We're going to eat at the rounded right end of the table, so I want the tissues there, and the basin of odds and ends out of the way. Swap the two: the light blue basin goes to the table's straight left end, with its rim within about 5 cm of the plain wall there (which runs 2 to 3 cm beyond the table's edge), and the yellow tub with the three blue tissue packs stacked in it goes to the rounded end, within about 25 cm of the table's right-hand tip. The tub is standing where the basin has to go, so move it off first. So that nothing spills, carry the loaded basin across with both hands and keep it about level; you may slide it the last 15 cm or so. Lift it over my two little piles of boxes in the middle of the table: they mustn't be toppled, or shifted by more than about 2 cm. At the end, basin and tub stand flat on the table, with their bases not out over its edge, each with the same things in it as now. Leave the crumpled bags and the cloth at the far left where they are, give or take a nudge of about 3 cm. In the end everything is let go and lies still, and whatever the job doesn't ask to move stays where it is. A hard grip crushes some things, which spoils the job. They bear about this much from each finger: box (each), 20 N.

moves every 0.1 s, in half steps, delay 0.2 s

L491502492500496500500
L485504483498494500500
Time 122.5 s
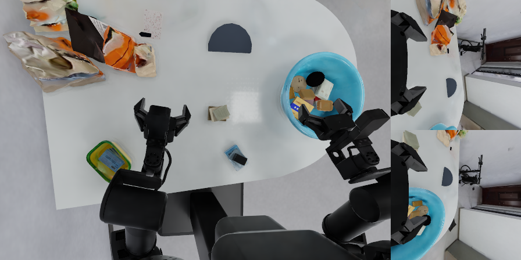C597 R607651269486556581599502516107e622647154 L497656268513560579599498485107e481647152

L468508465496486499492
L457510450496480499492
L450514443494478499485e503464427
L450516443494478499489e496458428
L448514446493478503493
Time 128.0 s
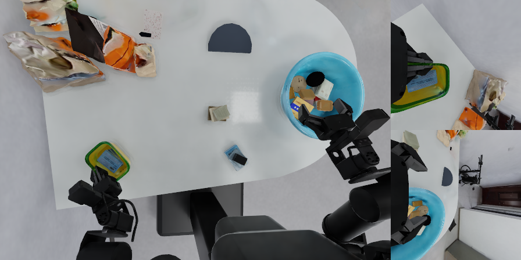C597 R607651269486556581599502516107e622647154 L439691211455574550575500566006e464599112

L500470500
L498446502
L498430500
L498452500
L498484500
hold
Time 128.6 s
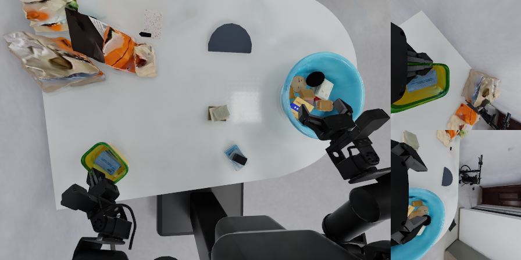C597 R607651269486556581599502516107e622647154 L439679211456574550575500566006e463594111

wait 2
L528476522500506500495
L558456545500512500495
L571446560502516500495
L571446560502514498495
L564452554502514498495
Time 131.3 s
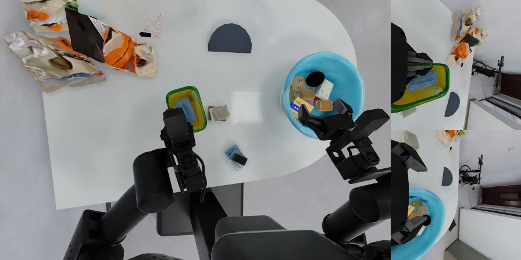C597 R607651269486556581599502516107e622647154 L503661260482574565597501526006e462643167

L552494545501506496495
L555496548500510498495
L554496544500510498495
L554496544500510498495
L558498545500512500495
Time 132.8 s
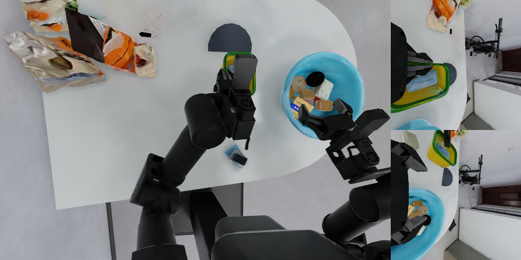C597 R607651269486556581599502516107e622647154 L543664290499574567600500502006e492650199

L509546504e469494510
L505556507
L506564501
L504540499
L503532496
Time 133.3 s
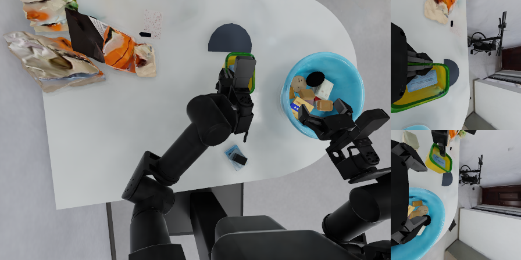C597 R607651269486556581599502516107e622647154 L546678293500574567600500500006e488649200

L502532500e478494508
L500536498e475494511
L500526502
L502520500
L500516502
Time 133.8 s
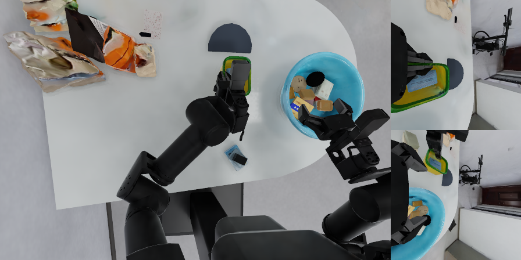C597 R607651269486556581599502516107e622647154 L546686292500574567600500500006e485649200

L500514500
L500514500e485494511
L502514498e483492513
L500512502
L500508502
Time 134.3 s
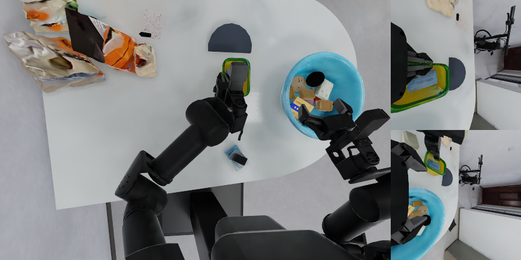C597 R607651269486556581599502516107e622647154 L546689292500574567600500500006e484648201

L500504502
hold
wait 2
L500500502500502500531
L500500502500502500531
L498500500500500500524
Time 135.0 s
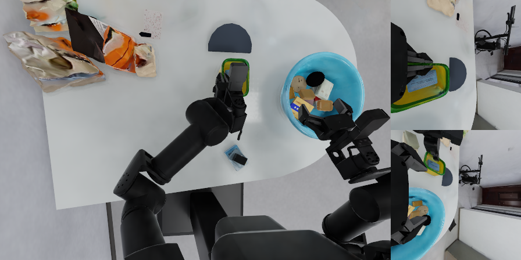C597 R607651269486556581599502516107e622647154 L547690293500574567600500500012e483648202

L500502498500500500507
hold
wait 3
R513502498500502502500 L500490500
R523504499497502505500 L500478500
R548510496494506511489 L504456501500500498500
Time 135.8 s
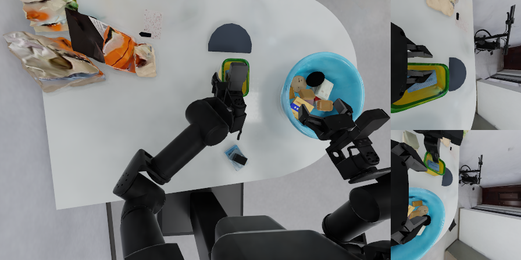C597 R608650269486556582599502516107e623647154 L547690292500574567600500499036e483648202

R568512496493510515489e513496498 L509440504500502498500
R551510498496508509491e522494494 L507456506
R562510498496510507487 L517464506501502496500
R562512494493508513489 L527464499499504494500e504492519
R575514495493510515492 L533456501500504492500e503492523
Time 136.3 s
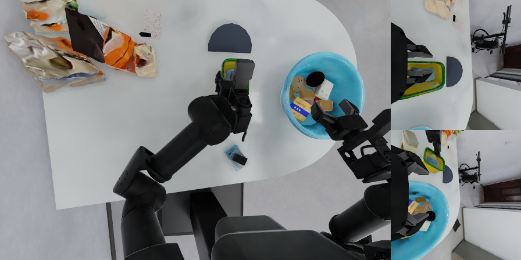C597 R619653268483558579598514512094e625646154 L549681292502575566600499498036e484647204

R574510497495510515487e529494508 L539468500500506492506
R577512495493512515489e537492508 L551476498500508490506
R583514495491512513492 L554482495498508487500
R578514496493510515487 L557486493498508487505
R577512495493510515489 L558488494498508487500
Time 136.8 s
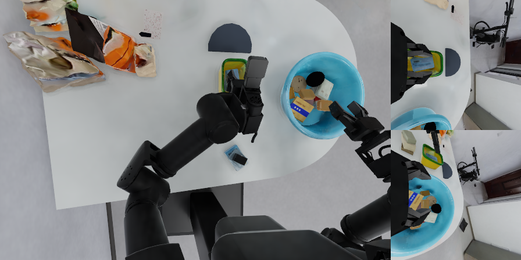C597 R637657266481561577596528502076e630646156 L560674291513575565599490492041e487646208

R575512495493510515492 L558488494498508489500e512492521
R572512496495510515491e549480502 L556490495498508489505e507488526
R572516496493510515492e557474493 L558490496498508487500
R575522491491510514495 L557490493498508487500
R571522492493510515500 L558488494498508487500
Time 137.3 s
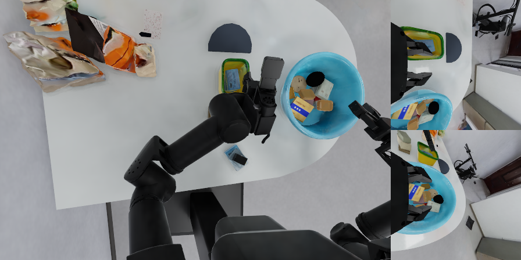C597 R655660265477563575591541493060e639643159 L575671289526574562597479486049e491645211

R569522494493508515500 L558488496498508489500e513486525
R562522496493508513500e551468492 L554490495498508489500e506484530
R541514498496506507500e542468484 L531492498501506494500
R535520491494504507500 L525496499501504496507
R532518494494504507500 L529494498499504494507
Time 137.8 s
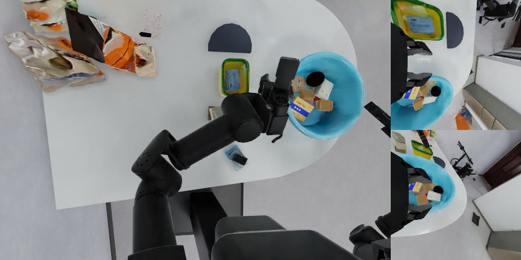C597 R670665264475563573585551485059e650637159 L588669287537572559593469479049e494643215

R531514496496504507500 L527492497499504494505e499486522
R525510499499502506500e531470486 L520494500e494484527
R521508498497502504500e532466482 L514496503500502498500
R516516491493502503500 L515498499
R513512497 L512496500500502498500
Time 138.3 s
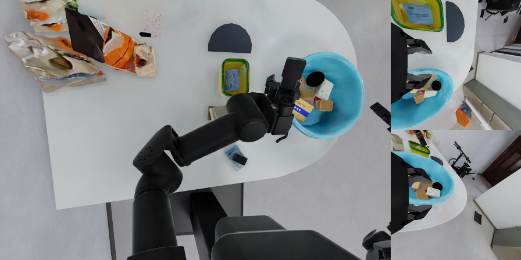C597 R676667263473564572581555481059e656632157 L594668286542571557591465477056e495641219

R511506498 L512496500e494486521
R511506498500502502500e518480491 L510496502500502498500e491484525
R513506498497502504500e520476490 L508498502
R511512494 L508498502
R505506497 L506498501
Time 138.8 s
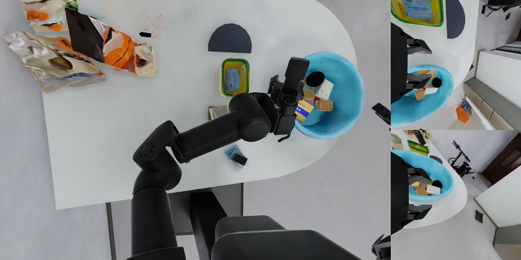C597 R679669263473564572579557479059e659628156 L596668286544570556590463476056e495639221

L502496502e496494509
Le494494509
hold
hold
hold
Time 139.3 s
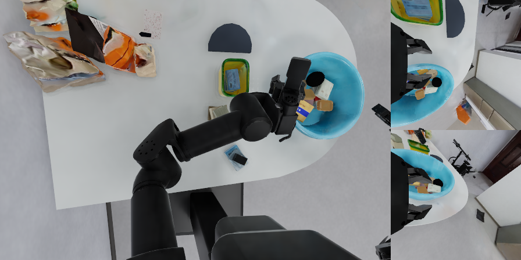C597 R680670263473565571579557479059e660627156 L597668286544570556590463476056e495638222

R497508504 L506508501
R493516507 L512516500
R484530509500500502495 L521532496
R479540512500500502495 L527546495e516498503
R473544511500500502492 L528556493498502500494e518498504
R471544512502500500494 L526552495500502500494
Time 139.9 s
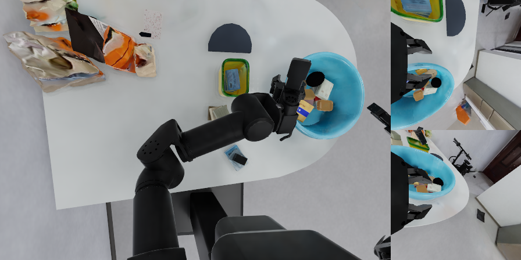C597 R678675264473565571579557478056e659629156 L601673286544570556590463476056e498638222

R474538509502500500492 L519544496500500500492
R474532505500500502495 L516540491498500500495
R487516503500500502460 L507522493498500500460
R495504503500500500460 L503508496500500500460e499496506
R502498502500500500464 L502502498500500500465e498494508
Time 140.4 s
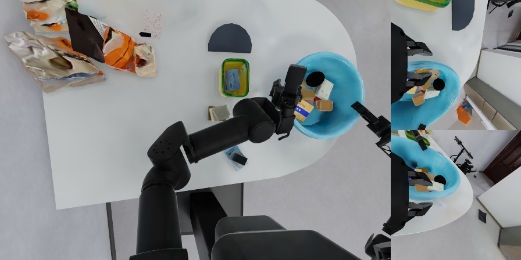C597 R672684266472564571579557479036e656632156 L605683285544570556590463476035e501639221

R502498502500500500478 L498504500500502502477
R500498502500500500478 L498504500500500502477
R500498502500500500478 L498504500500500500477
R500488502 L498494500
R500478500 L498484500
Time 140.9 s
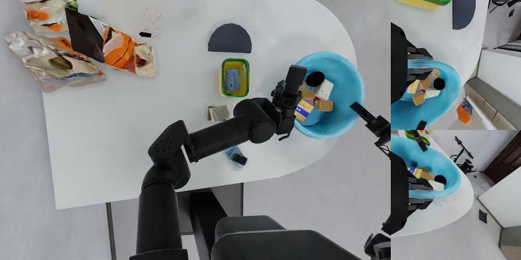C597 R672684266472565571579557479023e656632156 L605683285545570556589462476025e501638222

R502456502 L500460500
R503438505 L500440502
R503454507 L501456504
R503478507 L501482504e497490514
R502494502 L502494502e498492512
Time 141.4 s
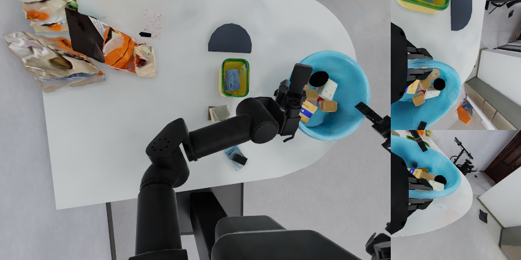C597 R672676266472565571579557479023e656631157 L605675285544570556589463476025e500637224

R504494503 L502494502
R504494503 L502494502
R504494503 L502496502
R502496502 L502496502
R502496502
hold
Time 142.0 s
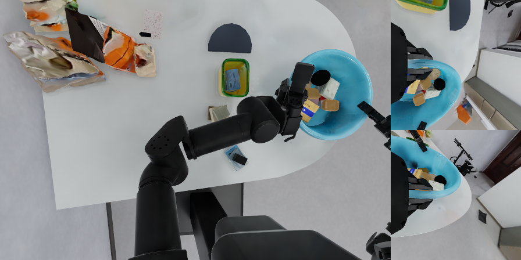C597 R672675266472565571579557479023e656631157 L605675285545570556589462476025e500636225

hold
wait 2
R484462501500496500490 L479462492500496500490
R465424503500494500490 L458424485500494500490
R454410507502492498490 L448410485500492500490
R450420506502490498490e521480498 L444418482500492500490
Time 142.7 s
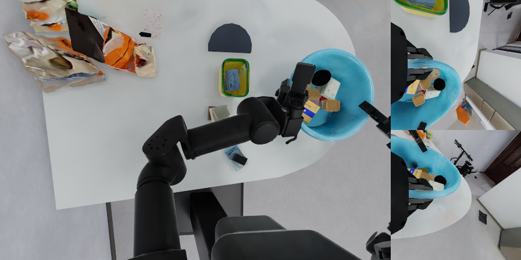C597 R668668266470565570579557480023e657631157 L601668283543570557590463478025e496636225

R446444505502490498490e528468483 L440442482502492498490
R441470498498490498490 L439464479502492498490
R450488494496492499490 L447480479500494500490
R447496497498492500490e509484486 L444486482500494500490e451498490
R437502497498492500490e508486483 L435494480498492500490e442500482
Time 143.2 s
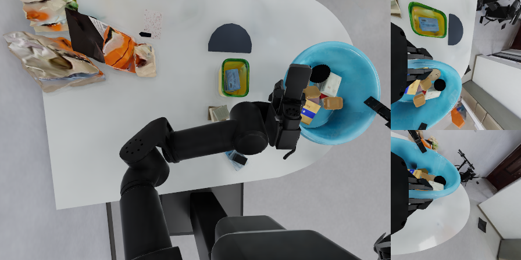C597 R655653267465564569581558487023e660628157 L586654279538570560592463485025e484636223

R434508493496492499490 L433498476500492500490
R434510493498492500490 L433500476500492500490
R432510494498492500490 L431500478500492500490
R431508496498492500490 L431500480500492500490
R431506498498490500490 L431498480500492500490
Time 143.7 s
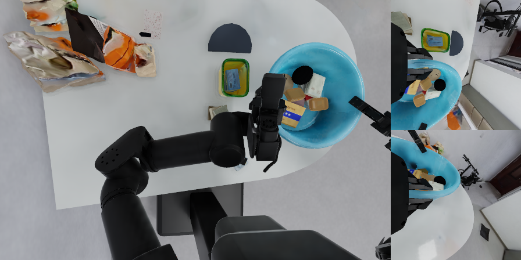C597 R638653267461564566581558493023e660628156 L569653274534570562592463491025e470636217

R429506498498490500490 L429498479500492500490
R431506498498490500490 L429498477500492500490
R431506496498492500490 L431498478500492500490
R431506498498492500490 L431498478500492500490e445486450
R431506498500492500490 L431498480500492500490e445482448
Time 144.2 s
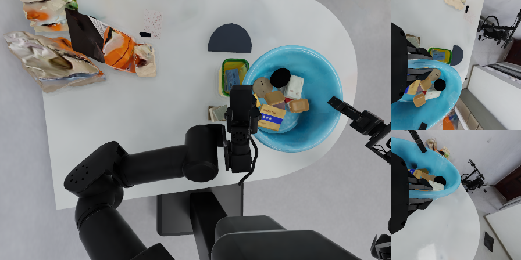C597 R621653267455564562582558499023e658630158 L551653268529570565593463498025e455633207

R431506498500492498490 L431500480500490498490
R429506498498490498490 L429500477500490500490
R431506498498490500490 L431498478500492500490
R431504498500492500490 L433498480502492500490
R429504498500492500490 L429500479502492500490
